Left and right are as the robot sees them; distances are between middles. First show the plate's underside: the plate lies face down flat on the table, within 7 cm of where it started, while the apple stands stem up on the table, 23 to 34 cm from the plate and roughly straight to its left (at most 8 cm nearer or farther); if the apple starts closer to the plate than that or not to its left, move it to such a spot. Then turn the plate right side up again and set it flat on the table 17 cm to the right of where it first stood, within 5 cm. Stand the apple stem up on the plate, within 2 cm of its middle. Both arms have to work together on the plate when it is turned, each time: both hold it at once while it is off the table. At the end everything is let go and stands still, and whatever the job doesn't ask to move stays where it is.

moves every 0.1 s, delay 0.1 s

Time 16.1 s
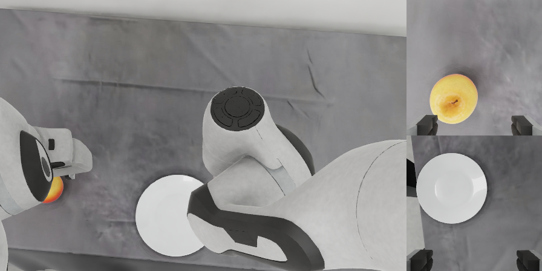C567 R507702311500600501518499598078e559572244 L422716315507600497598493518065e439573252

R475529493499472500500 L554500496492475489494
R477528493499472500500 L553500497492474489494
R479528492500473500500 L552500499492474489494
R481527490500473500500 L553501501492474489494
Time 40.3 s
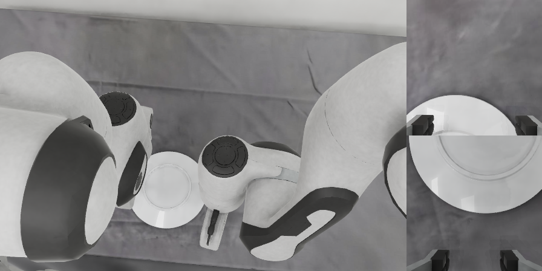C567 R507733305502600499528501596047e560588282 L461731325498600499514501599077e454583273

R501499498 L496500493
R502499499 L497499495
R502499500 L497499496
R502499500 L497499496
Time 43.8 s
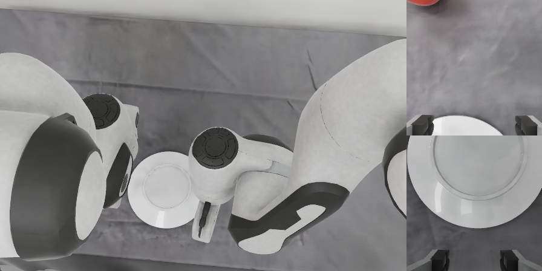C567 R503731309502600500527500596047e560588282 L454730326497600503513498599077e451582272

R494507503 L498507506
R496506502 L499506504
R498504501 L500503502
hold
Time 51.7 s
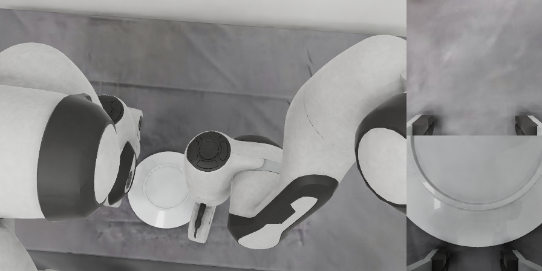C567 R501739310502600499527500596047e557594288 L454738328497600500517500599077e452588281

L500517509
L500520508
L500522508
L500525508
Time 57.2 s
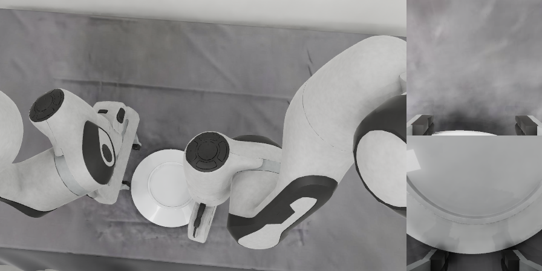C567 R502739310504600499530499595049e556593288 L459732328537593496521496598077e419589276

R480504500499497502500 L536507504494515483500
R480504500499497502500 L536507503494516491500
R480504500499497502500 L535507503495516498500
R481504500499497502500 L533508503496513506500
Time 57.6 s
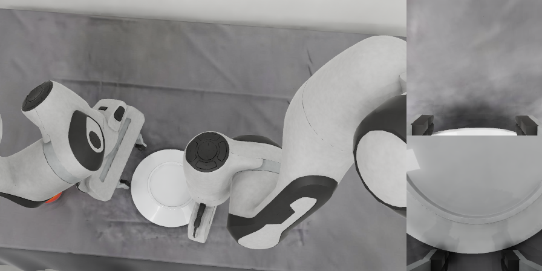C567 R502739310504600499530499596049e556593288 L460732328545588487535496594077e413592276

R481504500498497502500 L532508502497510513500
R481504500498497502500 L529507501497505518500
R481504500498497502500 L527504500497501521500
R482504500498497502500 L526503500498499522500
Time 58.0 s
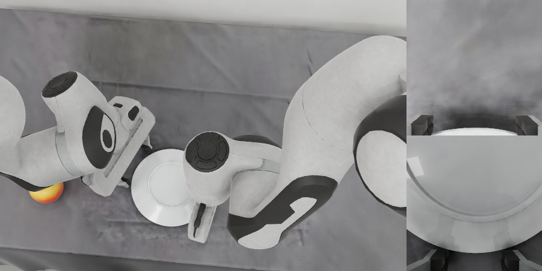C567 R502739310504600499530499596049e556593288 L461734329532593481546502589078e422591279

R482504500498497502500 L526503500499498521500
R482504500498497502500 L526503499500500518500
R482504500498497502500 L526504497500501514500
R482504500498497502500 L526504496499502510500
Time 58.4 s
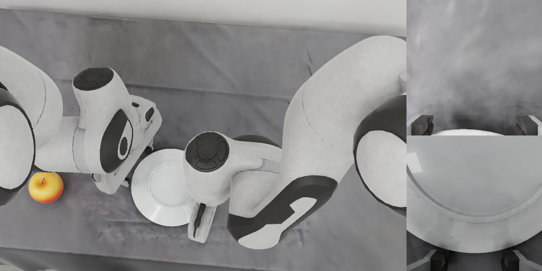C567 R502739310504600499530499596049e556593288 L461734328512597480547512587078e435588280

R482504500498497502500 L526505495499502507500
R482504500498497502500 L527505496499503505500
R483504500498497502500 L527505495499504503500
R483504500498497502500 L527505493499505502500
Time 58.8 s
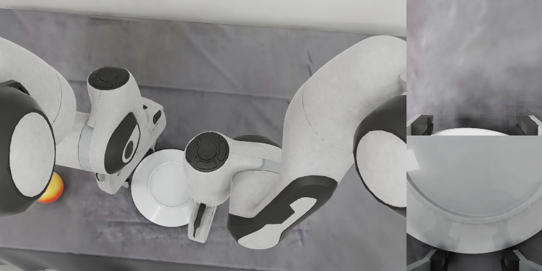C567 R502739310504600499530499596049e556593288 L462734328504598480550515585078e439587279

R483504500498497502500 L527506490498506502500
R484504500498497502500 L527506489498507502500
R484504500498497502500 L526507488497508502500
R484504500498497502500 L526507487497508502500
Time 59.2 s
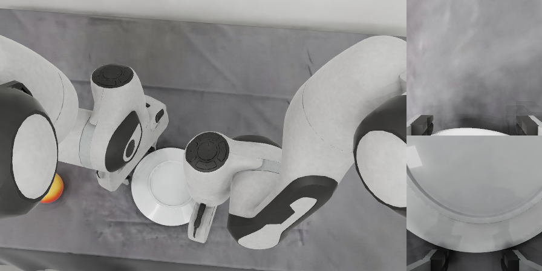C567 R502739310504600499530499596049e556593288 L462733329503598480552515584078e440587279

R484504500499497503500 L525508486496508501500
R483504500499497503500 L524508485496506501500
R483504501499497503500 L523508485497506501500
R500500500500500500500 L500500500500500500500
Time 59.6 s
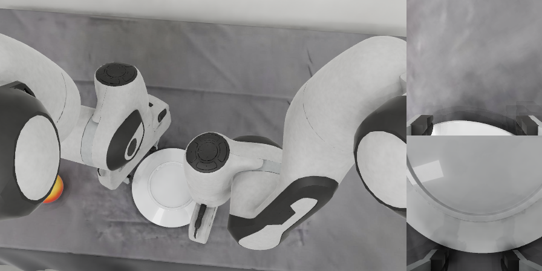C567 R502739310505600499530499596048e556593288 L463733329502598480555516582078e441586279

L500500500500500500500
L493499505
L493500504
L495501503
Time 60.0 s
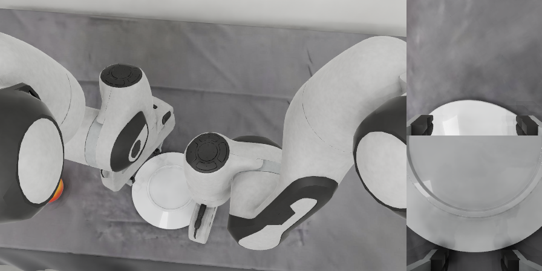C567 R502739310505600499529499596048e556593288 L464733328502598479556516581078e441586279

L496501502
L496501502
L496501502
L496501502
L497501502
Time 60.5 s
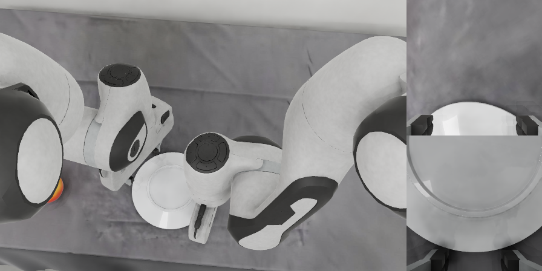C567 R502739310505600499530499596048e556593288 L464733328502598479555516582078e441586279

L498501502
hold
R500497500 L499501502501499500500
R500493500 L498501503502498500500
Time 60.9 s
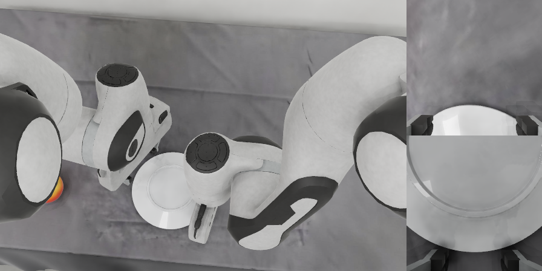C567 R502739310505600499530499595048e557593288 L463733328501598479555517582078e441586279

R498486498500502500500 L494501504506494501500
R496481495500503501500 L492501506509492502500
R496482495500503500500 L493501503508492502500
R496486493499505500500 L493501501509490503500
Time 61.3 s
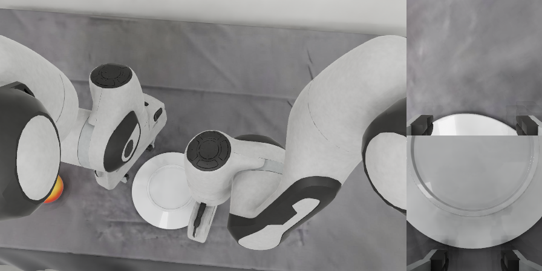C567 R502736310504600499532499595048e558592287 L460733330502599483551513585078e441586279

R495491491499506501500 L494500501510489504500
R495495491499507501500 L494499501511489504500
R495497492499506501500 L497498499508492503500
R494497493499505501500 L498498499508492503500
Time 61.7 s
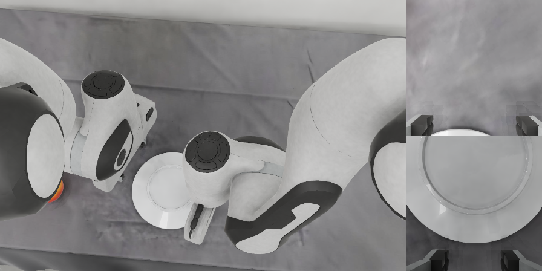C567 R501734308504600499537499593048e558590284 L457734332501600491543508590078e442586279

R493497494499505502500 L497498499508492503500
R492496495499504502500 L497498500509491502500
R493496496499503502500 L498498499508492502500
R493496497 L499498498507493501500
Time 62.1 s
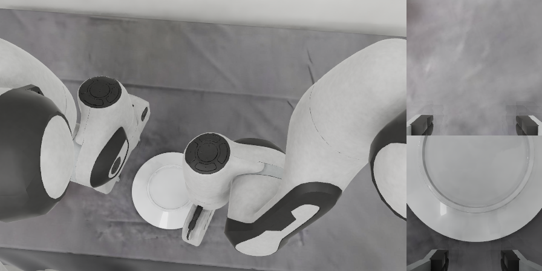C567 R501734307504600498540500592048e558590284 L454733333498600498537503593078e443586278

R494497497 L502498497505495501500
R494497497 L504498497503497501500
R495497498 L505498497502498500500
R497498498 L506498497502498500500
